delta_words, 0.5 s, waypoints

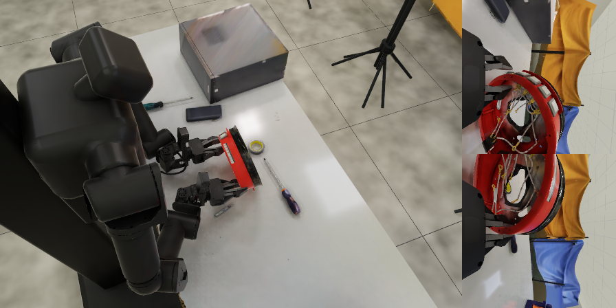R 45 1085 529, 96 12 27, 27 2 -96, 16. L -33 1097 714, 93 10 37, 38 -11 -92, 36. Camera 1189, 0 85 52, 100 0 0

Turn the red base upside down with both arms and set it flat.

R right 0 tipaway 0 close 16 L right 7 up 1 away 3 ccw 1 close 36
